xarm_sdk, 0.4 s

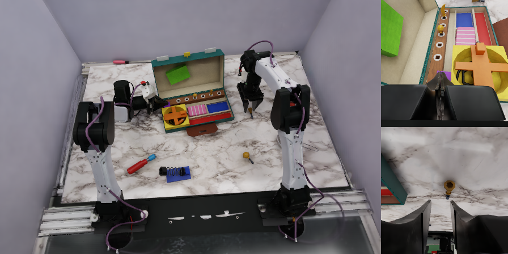R 420 -235 44, -5 2 -100, 15 -99 -3, 33. L 457 135 60, 26 -96 -15, -97 -25 -8, 0. Camera -127 40 890, 48 -1 -88, -5 -100 -2
right.set_servo_cartesian([420.2, -235.4, 43.8, -178.4, 2.9, 8.7])
right.set_gripper_position(314)
left.set_servo_cartesian([457.4, 135.2, 60.4, -151.7, -80.3, -103.6])
left.set_gripper_position(0)

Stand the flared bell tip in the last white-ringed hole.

right.set_servo_cartesian([435.3, -242.9, 49.8, -179.8, 1.5, 8.6])
right.set_gripper_position(322)
left.set_servo_cartesian([452.5, 136.6, 46.8, -177.2, -79.8, -77.5])
